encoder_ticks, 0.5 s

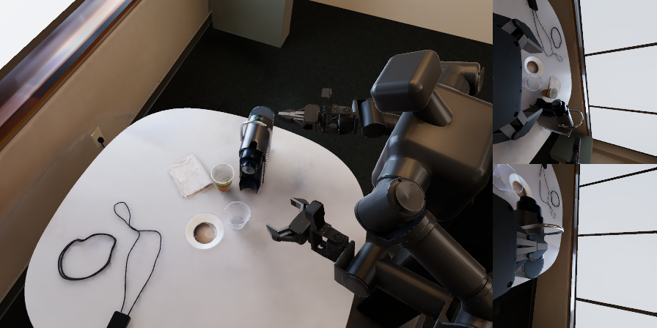R joints 23 -21 18 -134 -13 22 -9, 419 -96 306, 93 34 -15, 34 -94 0, 0. L joints 71 10 6 -149 7 1 -2, 254 232 301, 96 -13 -26, -14 -99 -2, 107. Camera 57 726 1333, 29 -47 -83, -84 -54 2
2306,1806,2252,527,1903,2299,1951,0,2857,2165,2118,355,2126,2065,2028,107

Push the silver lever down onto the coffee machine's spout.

2211,1854,2311,592,1928,2319,1936,0,2857,2165,2118,355,2126,2065,2028,107
